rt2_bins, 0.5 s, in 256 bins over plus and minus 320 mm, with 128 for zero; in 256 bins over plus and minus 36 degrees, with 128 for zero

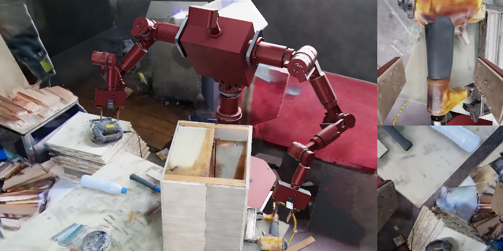R 331 -416 309, 25 2 -97, 61 -78 15, 74. L 353 478 94, 41 -16 -90, 28 -91 29, 57. Camera 1680 739 1450, -73 -39 -56, -47 88 0

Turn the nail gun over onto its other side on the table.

0 128 128 128 128 128 128 0 131 126 116 128 129 129 67
